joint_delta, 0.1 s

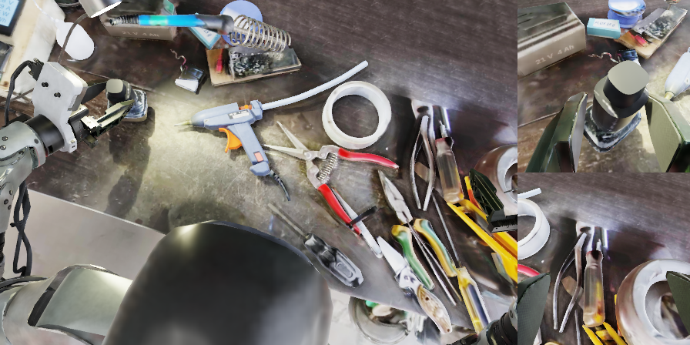R joints -30 -45 -30 -21 -8 76 80, 306 -265 128, 71 36 -61, 41 -91 -5, 82. L joints 21 55 48 -30 -55 47 -31, 240 272 93, 80 -32 -50, -36 -93 3, 42. Camera 110 8 653, 16 6 -98, 34 -94 0

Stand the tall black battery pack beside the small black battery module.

L492490475515525467494458
